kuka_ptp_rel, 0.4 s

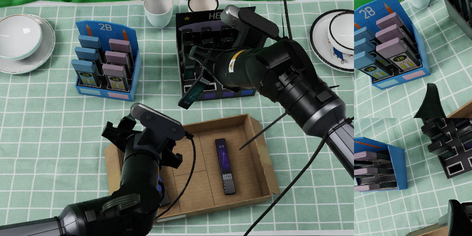R joints 33 96 -87 1 53 49, 370 -57 221, 44 31 -84, -20 -88 -43, 22. L joints -67 87 -54 67 58 -75, 283 68 175, 82 3 -57, -26 -87 -43, 52. Camera 4 -2 851, 39 2 -92, 1 -100 -1

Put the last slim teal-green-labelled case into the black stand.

R: PTP_REL {A1 4.72, A2 5.72, A3 -5.27, A4 -14.45, A5 0.16, A6 -0.88}
R: GRIP(0.0)
L: PTP_REL {A1 5.81, A2 -3.98, A3 -1.79, A4 -16.43, A5 -0.03, A6 5.61}
L: GRIP(64.5)
